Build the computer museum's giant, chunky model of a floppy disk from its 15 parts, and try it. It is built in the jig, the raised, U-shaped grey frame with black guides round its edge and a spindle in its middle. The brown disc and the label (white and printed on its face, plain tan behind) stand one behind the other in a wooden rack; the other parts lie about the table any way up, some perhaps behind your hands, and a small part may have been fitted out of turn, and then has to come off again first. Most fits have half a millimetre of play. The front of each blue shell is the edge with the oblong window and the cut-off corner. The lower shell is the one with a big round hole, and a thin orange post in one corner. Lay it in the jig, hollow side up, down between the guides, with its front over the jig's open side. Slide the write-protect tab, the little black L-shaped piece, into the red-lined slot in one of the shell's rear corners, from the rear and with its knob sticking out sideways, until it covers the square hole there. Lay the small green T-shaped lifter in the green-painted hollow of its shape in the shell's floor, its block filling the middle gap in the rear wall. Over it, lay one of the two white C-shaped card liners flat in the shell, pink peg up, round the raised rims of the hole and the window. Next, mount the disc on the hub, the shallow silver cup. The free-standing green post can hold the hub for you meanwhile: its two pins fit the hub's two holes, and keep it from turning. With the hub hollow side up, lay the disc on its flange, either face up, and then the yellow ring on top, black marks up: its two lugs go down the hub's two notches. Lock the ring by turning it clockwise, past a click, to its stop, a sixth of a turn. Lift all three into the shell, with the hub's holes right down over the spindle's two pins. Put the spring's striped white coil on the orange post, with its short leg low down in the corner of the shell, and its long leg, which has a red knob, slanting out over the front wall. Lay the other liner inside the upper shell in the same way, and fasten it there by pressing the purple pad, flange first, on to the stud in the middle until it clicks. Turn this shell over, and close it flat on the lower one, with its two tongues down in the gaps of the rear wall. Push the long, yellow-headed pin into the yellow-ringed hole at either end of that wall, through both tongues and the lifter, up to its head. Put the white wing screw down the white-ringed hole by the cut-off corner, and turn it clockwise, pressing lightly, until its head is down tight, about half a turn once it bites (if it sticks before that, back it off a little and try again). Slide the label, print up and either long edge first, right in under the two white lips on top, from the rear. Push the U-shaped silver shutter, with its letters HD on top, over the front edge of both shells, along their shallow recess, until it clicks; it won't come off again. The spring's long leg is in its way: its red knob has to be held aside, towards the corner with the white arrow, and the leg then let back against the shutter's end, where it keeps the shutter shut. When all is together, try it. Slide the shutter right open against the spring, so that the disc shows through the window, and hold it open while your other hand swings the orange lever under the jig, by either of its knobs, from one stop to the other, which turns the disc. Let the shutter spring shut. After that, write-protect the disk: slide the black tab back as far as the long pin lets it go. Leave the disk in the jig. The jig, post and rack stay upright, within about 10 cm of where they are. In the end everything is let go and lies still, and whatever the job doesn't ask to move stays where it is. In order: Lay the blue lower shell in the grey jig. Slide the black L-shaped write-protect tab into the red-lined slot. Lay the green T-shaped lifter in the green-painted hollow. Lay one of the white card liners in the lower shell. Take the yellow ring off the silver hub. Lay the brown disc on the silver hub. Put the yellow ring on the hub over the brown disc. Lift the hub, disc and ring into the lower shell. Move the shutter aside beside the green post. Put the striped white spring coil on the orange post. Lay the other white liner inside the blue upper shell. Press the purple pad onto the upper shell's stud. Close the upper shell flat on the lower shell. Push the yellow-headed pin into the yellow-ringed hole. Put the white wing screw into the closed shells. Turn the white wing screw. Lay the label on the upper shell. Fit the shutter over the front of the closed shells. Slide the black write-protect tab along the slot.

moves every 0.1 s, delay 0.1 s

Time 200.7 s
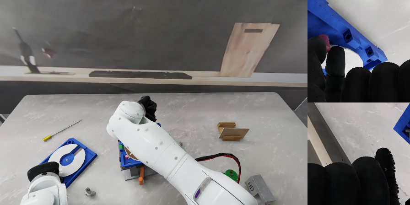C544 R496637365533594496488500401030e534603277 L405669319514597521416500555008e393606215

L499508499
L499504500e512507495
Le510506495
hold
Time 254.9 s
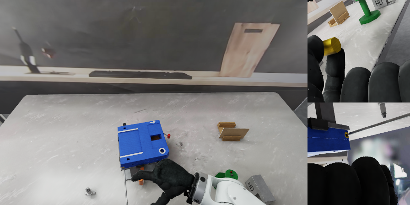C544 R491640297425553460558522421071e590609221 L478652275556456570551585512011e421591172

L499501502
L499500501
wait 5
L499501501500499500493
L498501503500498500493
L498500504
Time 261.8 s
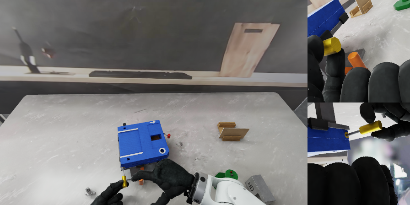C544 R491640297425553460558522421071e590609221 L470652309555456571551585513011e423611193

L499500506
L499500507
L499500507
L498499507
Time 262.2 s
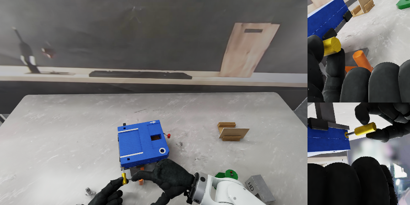C544 R491640297425553460558522421071e590609221 L470652311555456571551585513011e423612195

L498499507
L499500507
L499500507
L499500507e494502507
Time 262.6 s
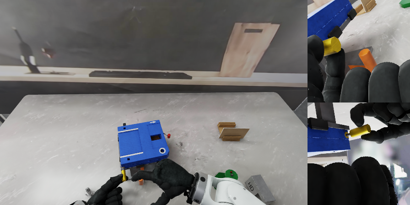C544 R491640297425553460558522421071e590609221 L469652314555456571551585513011e422614197

L499499506e493502506
L500500503
hold
hold
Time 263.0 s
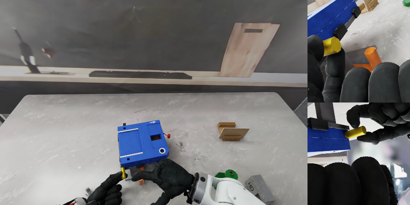C544 R491640297425553460558522421071e590609221 L469652316555456572551585513011e421614199

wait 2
L501500500
L501500502
L500499503
L500499503
hold
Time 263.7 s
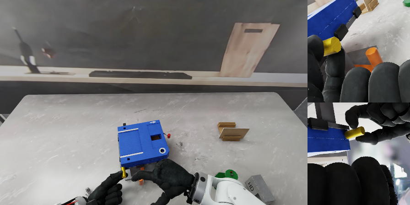C544 R491640297425553460558522421071e590609221 L469652317555456571551585513010e421614199

hold
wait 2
L500499501500500500514
L500499501500500500509
L500499501500500500506
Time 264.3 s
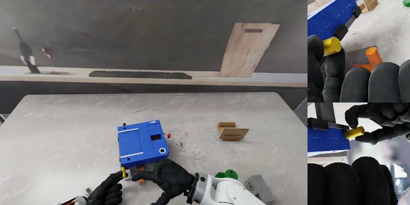C544 R491640297425553460558522421071e590609221 L469652317555456571551585513014e421614199

hold
hold
hold
L500500499500500500518
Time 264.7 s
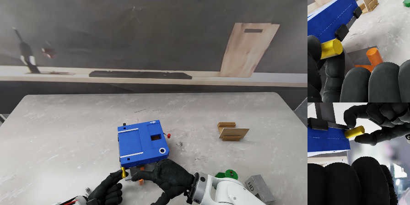C544 R491640297425553460558522421071e590609221 L469652317555456571551585513014e421614199

L500500497500500500518
L501500495500500500509
L501501493
L492501493
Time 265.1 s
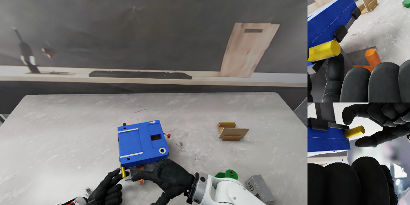C544 R491640297425553460558522421072e590609221 L469652316555456571551585513031e420614198

L482500493
L476497494
L479494495
L486494496
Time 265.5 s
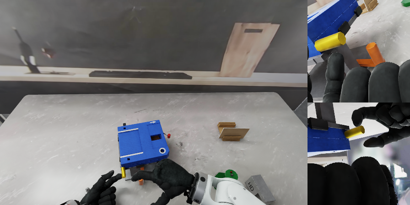C544 R491640297425553460558522421072e590609221 L462650313555456571551585513031e417611196

L487486496e487492495
L485478496e485489492
L489485497
L496496499
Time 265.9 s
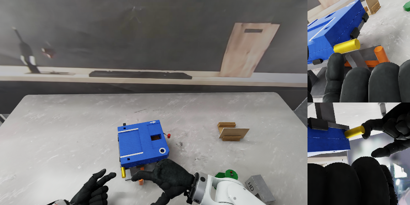C544 R491640297425553460558522421072e590609221 L457644312555456571551585513031e413609194

hold
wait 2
L496499511503500517500
L492496522506500534500
L493486528510501539500
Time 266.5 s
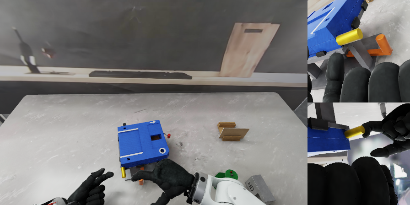C544 R491640297425553460558522421072e590609221 L455646316564469571528595515031e411609196

L496485527510502538500
L497487524511502537500e480502522
L498487522513502536500e478500524
L499491519514504536500
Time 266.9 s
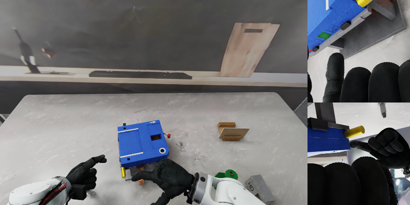C544 R491640297425553460558522421072e590609221 L450642327573499568474592530031e406610204

L500492517515504536500
L499494515515505536500
L500496512515506535500
L498498511517507535500
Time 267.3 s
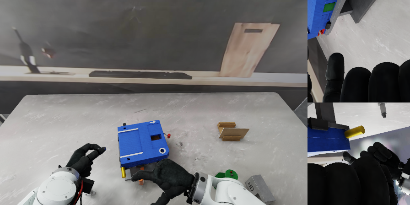C544 R491640297425553460558522421072e590609221 L448639333572520567438562548031e399609212

L498500509517508534500
L497502506517509534500
L496503505517510533500
L496504503517511533500
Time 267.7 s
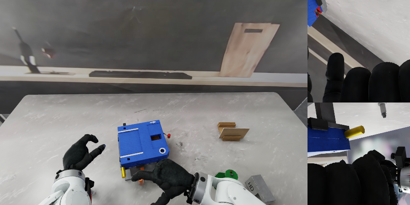C544 R491640297425553460558522421072e590609221 L446637337563538567426504567031e391605221

L495504502518512533500
L494506500517514533500
L493507498517515533500
L492506496516517532500e485484510
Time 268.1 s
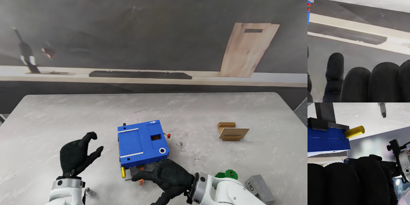C544 R491640297425553460558522421072e590609221 L444637337555548568451453573031e384599227

L491507495515517532500e486483509
L489508493515518532500
L491508492514520532500
L490509490512520532500
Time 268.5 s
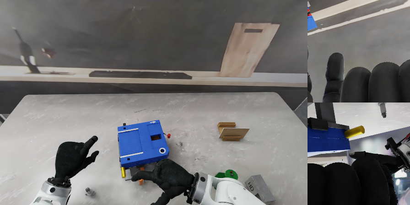C544 R491640297425553460558522421072e590609221 L442639334550557566500425566031e378591231

L491508488511521532500
L491509485509522532500
L491509483508522532500
L492510481506521533500
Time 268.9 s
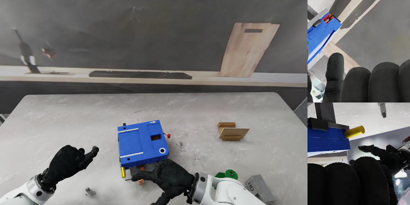C544 R491640297425553460558522421072e590609221 L439643327541569560554429545031e372580235

L493510479505521533500
L495510475503521533500
L495511473501520533500
L497512469500519534500
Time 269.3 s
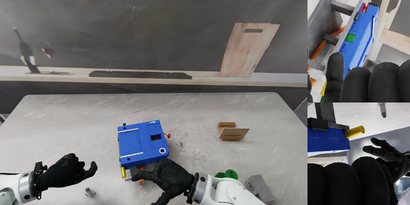C544 R491640297425553460558522421072e590609221 L436649317521582554592464519031e368568236

L498514467499518535500
L502521477498512523500
L504526488499506510500
L502519495500502504500
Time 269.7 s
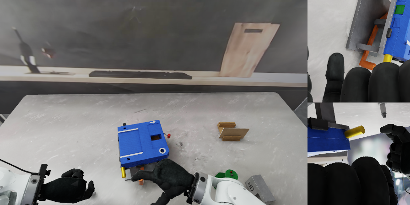C544 R491640297425553460558522421072e590609221 L436657307501586551600499501031e367562236

L500508497
hold
hold
hold
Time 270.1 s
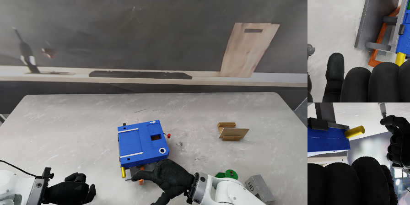C544 R491640297425553460558522421072e590609221 L436659307500586551600500501031e367565236

L501510499499498500500
L501517499499496500500
L500516498499497500500
L500513498
L500512500
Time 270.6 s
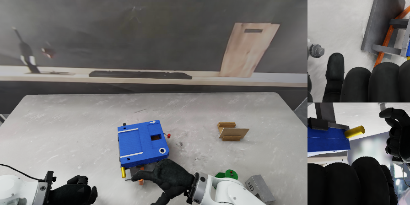C544 R491640297425553460558522421072e590609221 L436664306498586550600500504031e368568236

L500511500
L499509500
L499506500
L500505498500500500493
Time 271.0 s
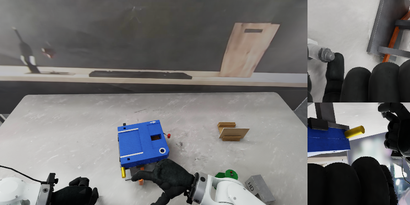C544 R491640297425553460558522421072e590609221 L436668307498586550600500504031e369570237

L501505497500500500493
L500505496500500500488
L500505496500500500491
L500504498500499500481
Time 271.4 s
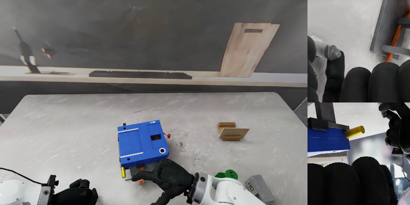C544 R491640297425553460558522421072e590609221 L436670305498586551600500504017e369571236

L500502499499499500485
L500501500500500500493
L500501500500500500493
L500501499500500500493
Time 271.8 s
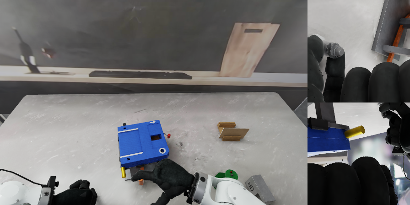C544 R491640297425553460558522421072e590609221 L436670305498586551600500505011e369571236

L499501499
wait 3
R500500500500500500460 L499487499
R500500500500500500460 L499473499
R503482517490504508481 L508454509500498490493
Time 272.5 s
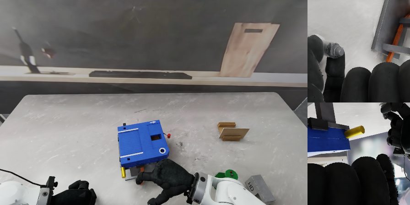C544 R491640297425553460558522421030e590610222 L436666304497587549600500505011e368568236

R505464535479508516500 L516442517500495480493
R510463550476510518500 L517437523501493474493
R512469553475510519500 L517438524500492471493
R511478554475510519500 L518442527501491468493
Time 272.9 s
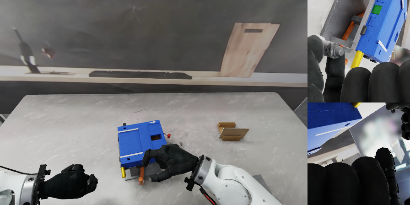C544 R494626313411516458543506410030e586612228 L443642311524585548592465516011e367563236

R508483553474510519500 L520444529501490467493
R497488550474510518500 L527450530501489466493
R488491546474510518500 L533454531501489466493
R476491531480508515500 L542461530500489468493
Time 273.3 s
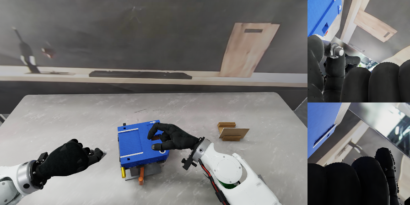C544 R494620333407476474531480407030e578616236 L453622323553565554561426530011e370571237

R469492517487505510500 L548465530500489471493
R479494506494502506500 L546476523500492479493
R493498502 L540487516500496488493
L521495509500498495493
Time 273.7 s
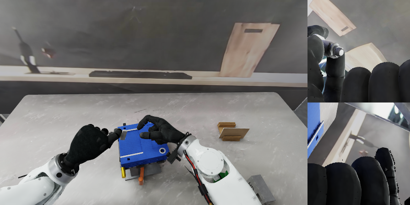C544 R486618337408465481530472409030e570619239 L471614332563549560533413536011e376587240

L507496504
L499497502
L500497501
L500497501
